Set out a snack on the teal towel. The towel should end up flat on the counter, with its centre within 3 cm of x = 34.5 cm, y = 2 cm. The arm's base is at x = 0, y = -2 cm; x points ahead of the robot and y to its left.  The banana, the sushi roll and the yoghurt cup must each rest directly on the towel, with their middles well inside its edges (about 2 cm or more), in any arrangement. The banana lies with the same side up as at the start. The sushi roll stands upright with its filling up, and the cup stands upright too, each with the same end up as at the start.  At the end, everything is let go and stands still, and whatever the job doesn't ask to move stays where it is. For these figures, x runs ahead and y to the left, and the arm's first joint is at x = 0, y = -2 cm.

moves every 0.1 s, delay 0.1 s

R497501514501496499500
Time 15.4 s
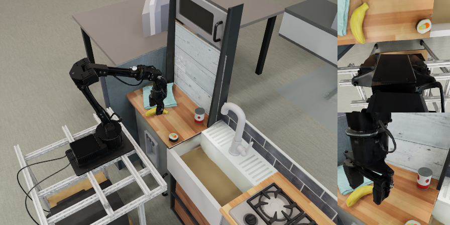C544 R487708466493600497454500589050

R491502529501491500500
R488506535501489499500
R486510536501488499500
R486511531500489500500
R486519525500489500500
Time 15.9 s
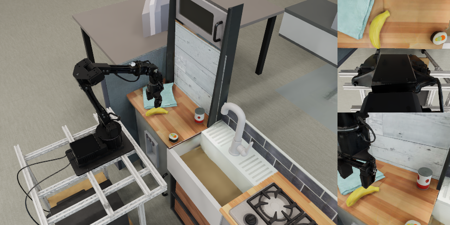C544 R483710481499600499443500582050

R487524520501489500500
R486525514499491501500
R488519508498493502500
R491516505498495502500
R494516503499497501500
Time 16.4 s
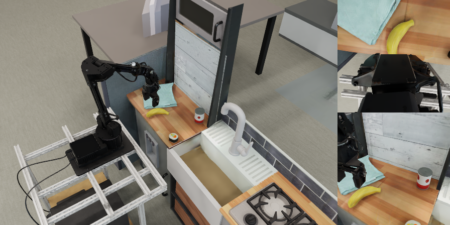C544 R481719489502600503434500575050

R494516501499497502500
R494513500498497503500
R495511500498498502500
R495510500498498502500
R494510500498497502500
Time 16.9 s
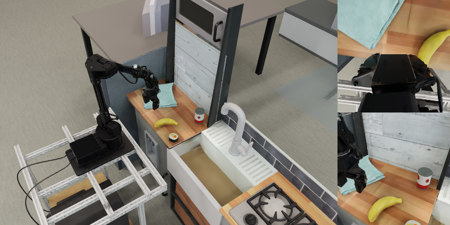C544 R481724489503600503433500575050

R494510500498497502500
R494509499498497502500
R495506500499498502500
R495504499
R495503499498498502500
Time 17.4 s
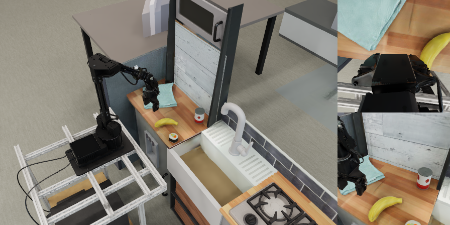C544 R481726490503600503433500574050

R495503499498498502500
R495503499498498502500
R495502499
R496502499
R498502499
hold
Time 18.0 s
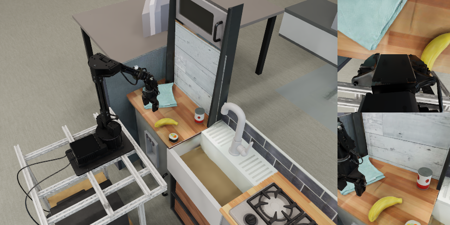C544 R480727490502600502432500573050

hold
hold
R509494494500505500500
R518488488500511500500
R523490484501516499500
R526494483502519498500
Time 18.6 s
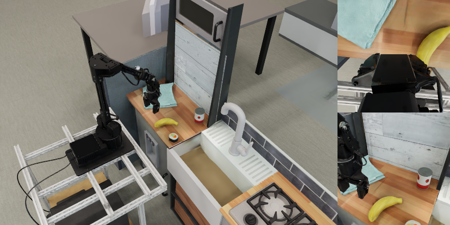C544 R484726486500600499439500579050

R525498482501520499500
R525500482501521499500
R524504482501520499500
R523507482500520500500
R514511488500513500500
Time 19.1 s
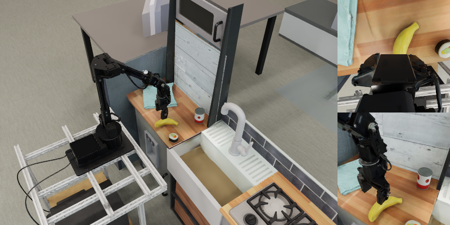C544 R494727476500600500468500595050

R504514493501506499500
R501518497
R500523497
R501518498
R500513497
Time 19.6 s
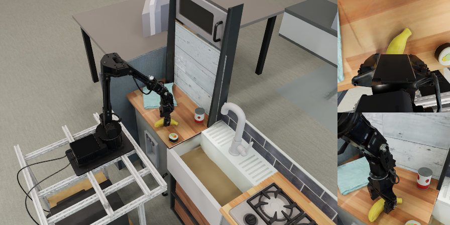C544 R495736475501600501471500596050

R502506499500501500466
R501502498500502500466
R502500499500502499480
R502500499500501499488
R502500499500501499488
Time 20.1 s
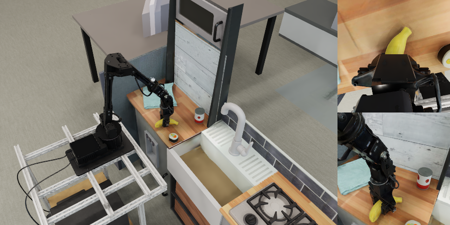C544 R495737475501600501472500596029

R502500499500501500488
R503489500
R505479501
R503475503
R503472506502500497490
R501482504
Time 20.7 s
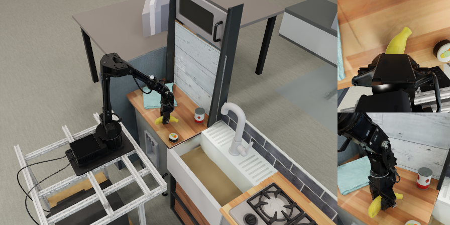C544 R495730475499600500474500596029

R502492502
R501497501
R501497501
R501498501
R501497501
R501498501
hold
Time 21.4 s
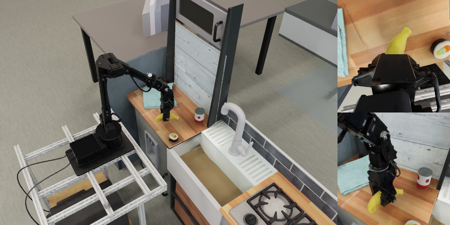C544 R496728475501600501474499597029

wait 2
R497502515500503500490
R495504530500505500490
R495504524
R494505524499501501490
R494503530499505501490
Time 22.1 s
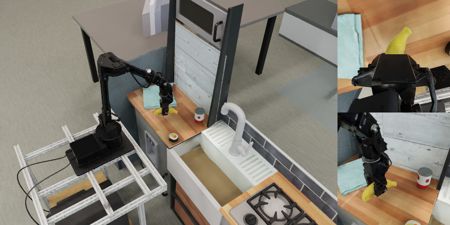C544 R495728485502600503483498598029

R492503536499503501490
R494503522
R495505522500501501490
R495506528500505501490
R493506531499503501490
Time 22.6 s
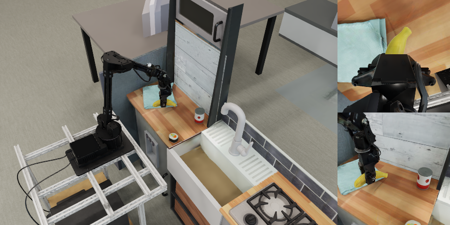C544 R493729500502600503490497599029

R493505522499501501490
R496506517499502500490
R496507515
R496507514499501501490
R496506511
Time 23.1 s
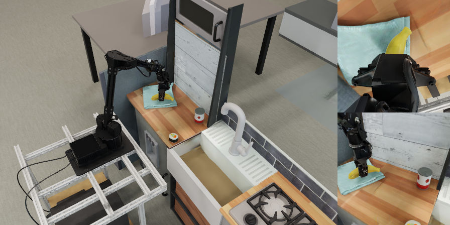C544 R491730510502600503495497600029

R498505509499501501490
R498504506
R498506504
R498508503
R498509503
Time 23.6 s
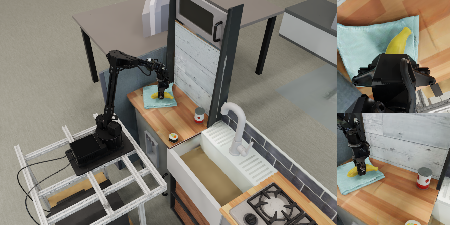C544 R491732513501600502496498600029

R500509503
R500506502500500500522
R499503501500500500522
R499503501500500500514
R499502501
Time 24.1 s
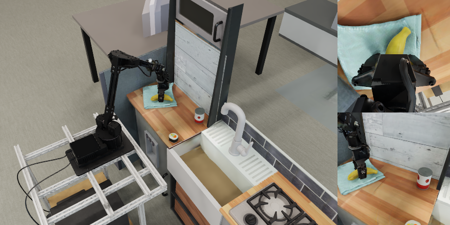C544 R491733513500600501496499600049

R499502501
R500502501
R499502501
R500502500
hold
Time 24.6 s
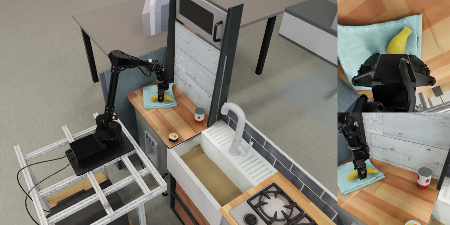C544 R491734514501600501496499600049

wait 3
R499506498
R498512497
R504509491499498500500
R511505486499497501500
R517503481499494501500
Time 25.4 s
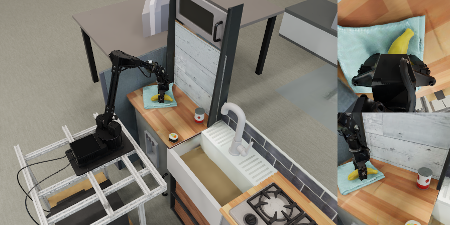C544 R491736514502600503491497600049

R523503476499493501500
R527503474499494501500
R527503475499494501500
R526503475499493501500
R526502475499493501500
